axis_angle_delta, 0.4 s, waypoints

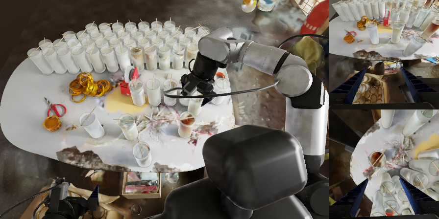R 435 -102 230, -12 24 -96, 87 50 1, 95. L 238 414 195, 74 -31 -60, -39 -92 -1, 103. Camera 27 164 921, 49 -16 -85, -33 -94 -1

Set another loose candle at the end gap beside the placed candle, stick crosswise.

right position: -4.6 4.0 -2.4; rotation: 0.35 0.22 -0.91 11.4; gripper: 9.5
